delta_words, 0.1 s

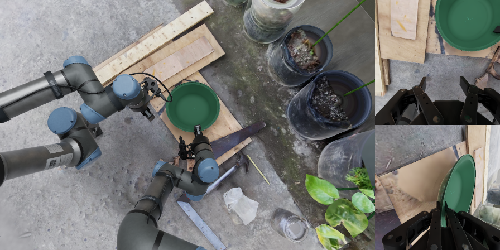R 39 1124 178, -12 76 63, -15 -65 75, 10. L -188 1014 242, 0 100 0, 67 0 -74, 76. Camera 1202, 0 99 17, 100 0 0

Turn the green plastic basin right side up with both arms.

R left 1 down 17 near 1 tipaway 0 close 10 L left 4 down 6 near 3 cw 2 tipleft 1 close 1
